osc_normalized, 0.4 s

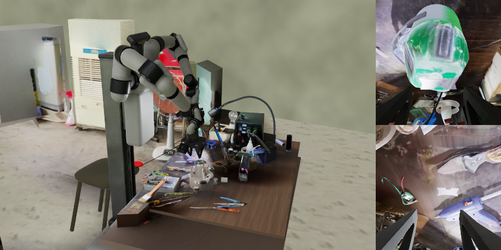R 313 -73 84, 5 18 -98, -98 22 -1, 48. L 237 202 125, 26 -1 -97, 3 100 0, 59. Camera 830 -1591 823, -32 88 -34, 94 34 0

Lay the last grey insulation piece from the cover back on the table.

[0.000, 0.000, 0.000, 0.000, 0.000, 0.000, -0.08, -0.009, -0.003, -0.008, 0.000, 0.000, 0.000, -0.33]
